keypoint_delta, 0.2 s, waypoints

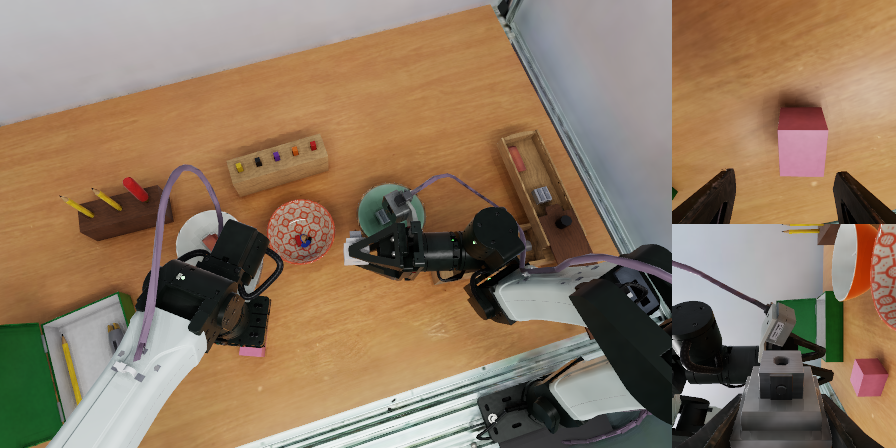R 31 611 151, -100 1 -3, 1 100 -2, 36. L -145 669 56, -3 100 -2, 100 3 -9, 53. Camera 759, 0 95 31, 100 0 0

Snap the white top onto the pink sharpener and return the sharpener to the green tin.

R500499500500513501500491501 L504512492508500503499502497
